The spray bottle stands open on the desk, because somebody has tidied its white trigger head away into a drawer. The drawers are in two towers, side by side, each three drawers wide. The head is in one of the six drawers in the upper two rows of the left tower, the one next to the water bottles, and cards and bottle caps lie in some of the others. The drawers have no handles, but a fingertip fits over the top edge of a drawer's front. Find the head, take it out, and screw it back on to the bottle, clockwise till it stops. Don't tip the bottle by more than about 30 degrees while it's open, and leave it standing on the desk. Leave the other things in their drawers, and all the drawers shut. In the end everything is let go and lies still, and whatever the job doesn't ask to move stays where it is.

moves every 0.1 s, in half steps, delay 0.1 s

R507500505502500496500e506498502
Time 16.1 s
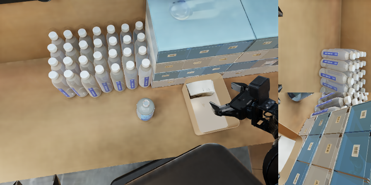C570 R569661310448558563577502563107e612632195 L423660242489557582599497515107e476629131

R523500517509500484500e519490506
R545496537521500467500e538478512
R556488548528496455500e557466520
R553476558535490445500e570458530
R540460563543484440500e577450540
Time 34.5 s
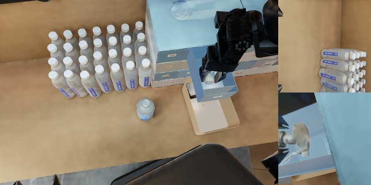C570 R558644315503599486599496487036e619546287 L423660242489557582599497515107e476629131

R502510496
R502510496
R500508496
R499506497e488490503
R499504497e488490502
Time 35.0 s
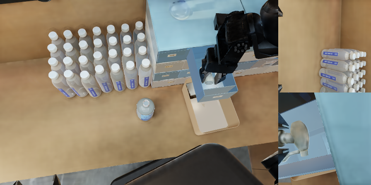C570 R559645315503599486599495487036e618545287 L423660242489557582599497515107e476629131

hold
hold
hold
hold
R498500499498500499464
R498500499498500499464
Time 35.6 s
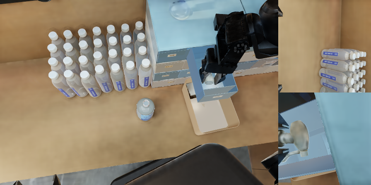C570 R559646314503599486599495487033e617544287 L423660242489557582599497515107e476629131

R500500500500500500471
R500500500500500500471
R500500500500500500471
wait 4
R501488503
R500476504
R499470506
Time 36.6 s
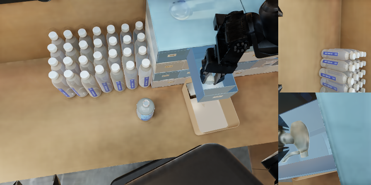C570 R559644314503599485599495487030e616544287 L423660242489557582599497515107e476629131

R499468506
R499468506
R499468508e492478488
R499472506e490478489
R499472506
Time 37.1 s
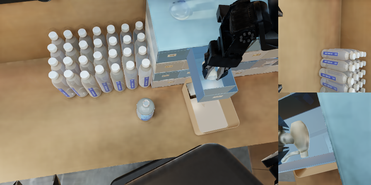C570 R558637315503599485599495488030e616541284 L423660242489557582599497515107e476629131

R499472506
R499470506
R499468506
R498466506
R497468507
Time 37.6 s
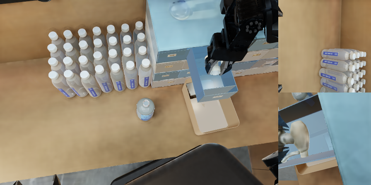C570 R558630316503599485599495487030e616538282 L423660242489557582599497515107e476629131

R499468508
R499474506
R498486504
R500494500
hold
